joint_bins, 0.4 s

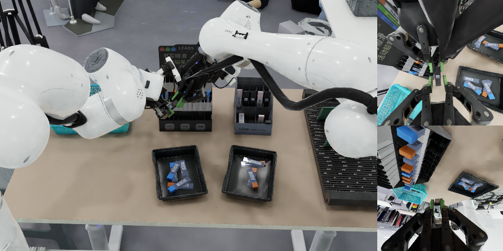R joints 30 33 6 -77 32 120 78, 584 109 160, -10 53 -84, -85 -49 -21, 15. L joints -56 -1 29 -135 -42 167 77, 567 146 145, 44 -42 -79, -85 -48 -21, 30. Camera -405 53 968, 74 2 -68, 3 -100 0

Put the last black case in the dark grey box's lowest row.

132 123 121 127 102 126 114 1 147 109 122 121 217 113 25 93
